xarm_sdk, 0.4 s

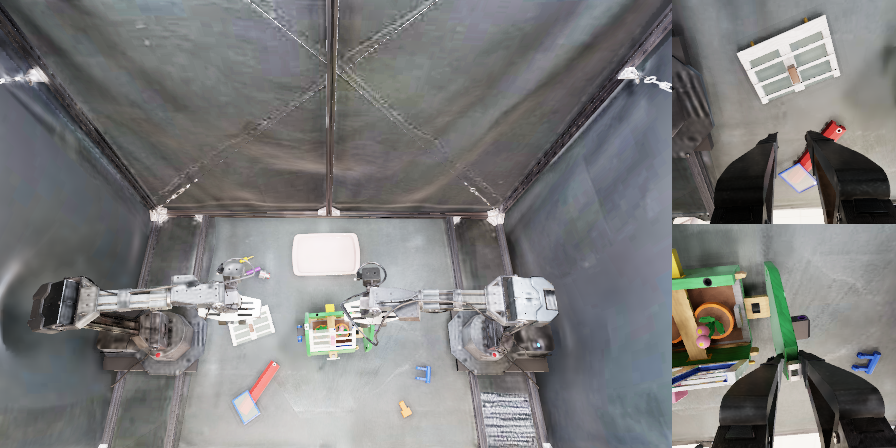R 24 -120 150, 0 -7 -100, 1 -100 7, 9. L 25 246 166, 0 0 -100, 0 -100 0, 21. Camera -208 8 1243, 44 -2 -90, 0 -100 3
right.set_servo_cartesian([24.2, -119.9, 150.3, 176.1, 0.3, 0.6])
right.set_gripper_position(127)
left.set_servo_cartesian([24.6, 246.2, 166.4, 179.8, 0.2, 0.1])
left.set_gripper_position(292)

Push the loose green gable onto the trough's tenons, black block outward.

right.set_servo_cartesian([24.5, -115.4, 150.3, 176.0, 0.3, 0.7])
right.set_gripper_position(0)
left.set_servo_cartesian([24.6, 246.2, 166.4, 179.8, 0.2, 0.0])
left.set_gripper_position(295)
